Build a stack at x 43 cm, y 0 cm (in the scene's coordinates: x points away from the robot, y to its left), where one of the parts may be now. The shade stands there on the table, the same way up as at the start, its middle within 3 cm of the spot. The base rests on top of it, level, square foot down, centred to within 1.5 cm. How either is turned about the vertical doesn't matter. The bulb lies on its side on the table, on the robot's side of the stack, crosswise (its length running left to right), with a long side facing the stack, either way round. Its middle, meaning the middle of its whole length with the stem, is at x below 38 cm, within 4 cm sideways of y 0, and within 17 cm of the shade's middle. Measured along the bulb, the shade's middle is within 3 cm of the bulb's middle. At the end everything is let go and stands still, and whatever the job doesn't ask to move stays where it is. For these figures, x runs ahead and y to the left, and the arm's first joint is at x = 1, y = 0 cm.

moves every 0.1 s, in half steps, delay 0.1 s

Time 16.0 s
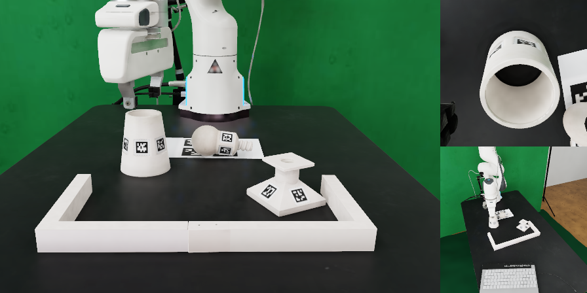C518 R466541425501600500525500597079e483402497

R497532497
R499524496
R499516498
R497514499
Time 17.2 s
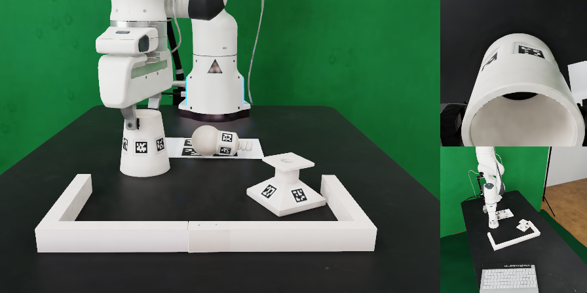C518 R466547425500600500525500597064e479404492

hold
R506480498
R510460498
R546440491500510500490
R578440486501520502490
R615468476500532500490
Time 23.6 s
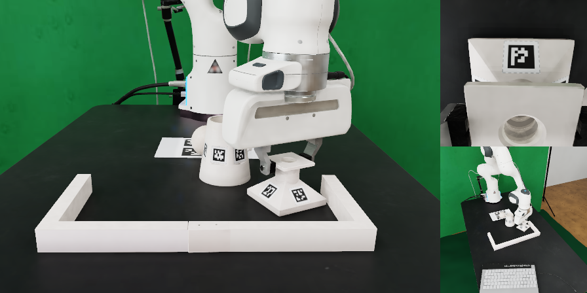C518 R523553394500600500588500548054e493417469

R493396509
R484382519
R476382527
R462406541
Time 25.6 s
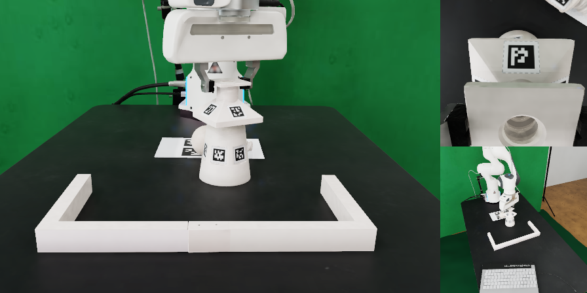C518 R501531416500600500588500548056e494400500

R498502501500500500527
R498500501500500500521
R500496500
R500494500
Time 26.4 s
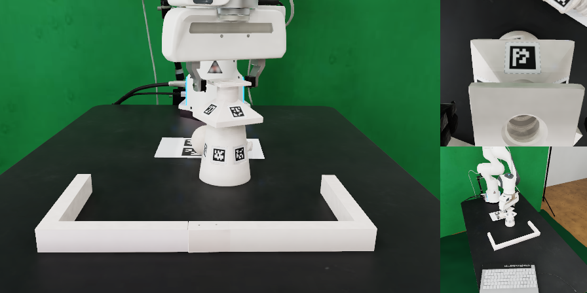C518 R501526416500600500588500548079e496399505

R503424501
R503424501
R501436502
R500466500
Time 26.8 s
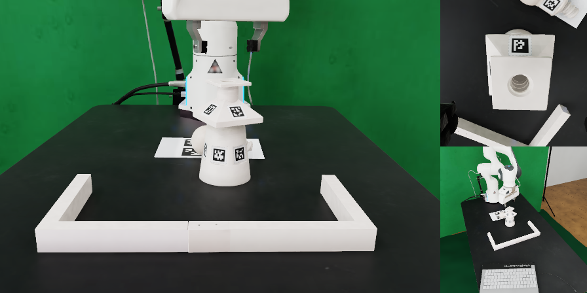C518 R501512416500600500588500548079e499397515

R500480500
R502494499
hold
hold
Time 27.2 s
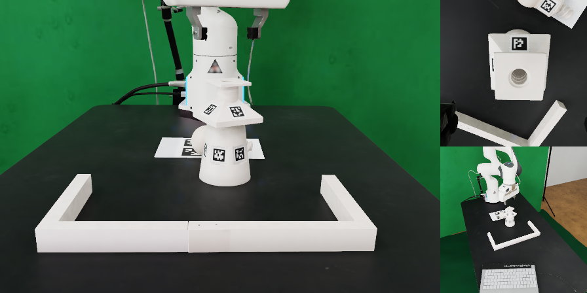C518 R501511416500600500588500548079e500397517

hold
hold
hold
hold
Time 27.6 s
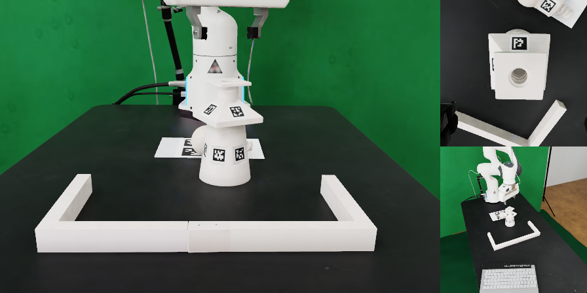C518 R501511416500600500588500548079e500397517

hold
hold
hold
hold
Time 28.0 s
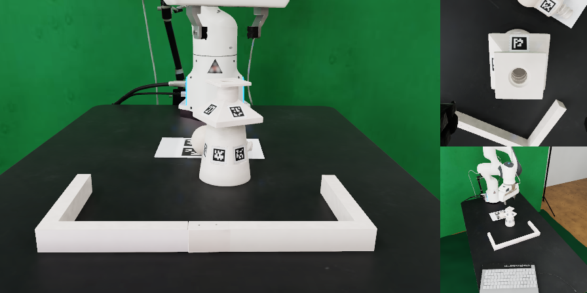C518 R501511416500600500588500548079e500397517

hold
hold
hold
hold
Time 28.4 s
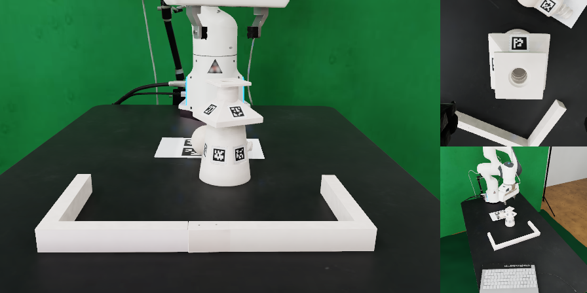C518 R501511416500600500588500548079e500397517

done
